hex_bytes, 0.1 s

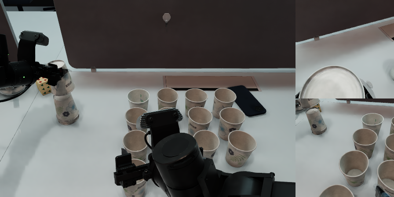R -7 404 315, -42 41 81, 91 15 39, 86. L -257 387 575, 43 42 79, 89 -8 -44, 56. Camera 583, 0 65 76, 100 0 0

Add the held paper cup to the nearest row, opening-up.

8988398087FB7FA98D01B7C38E48097F480567D706
